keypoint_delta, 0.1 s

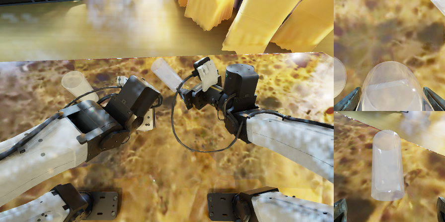R 80 443 294, -55 47 69, 78 0 62, 89. L -77 451 192, 8 85 52, 100 -8 -2, 59. Camera 544, 1 92 40, 100 -1 0

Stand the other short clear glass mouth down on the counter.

R499503498504501501497503495 L498510501481507496494498494
